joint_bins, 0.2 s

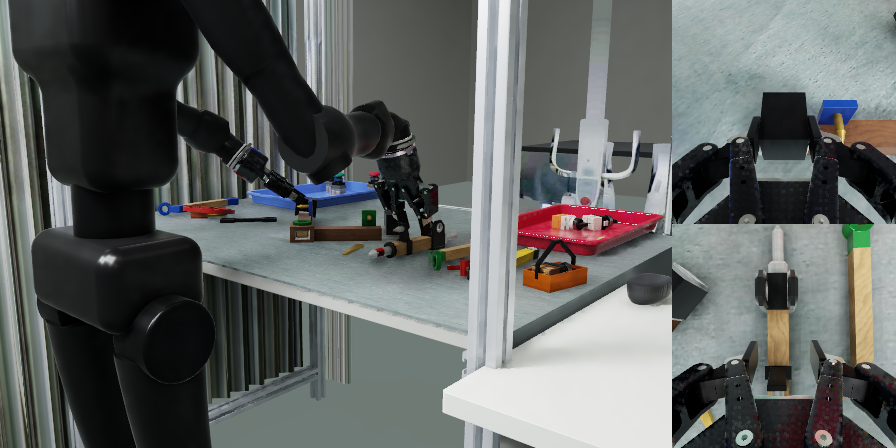R joints -26 -13 24 -78 65 26 75, 470 -223 50, 35 -3 -94, -9 -100 0, 51. L joints -49 22 -70 -36 -40 -30 0, 546 174 57, 57 -58 -58, -71 -70 0, 43. Camera -503 -952 289, 71 68 -19, 69 -72 -1

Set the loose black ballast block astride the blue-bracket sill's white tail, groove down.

128 128 128 128 128 128 128 146 129 129 128 126 128 129 128 168
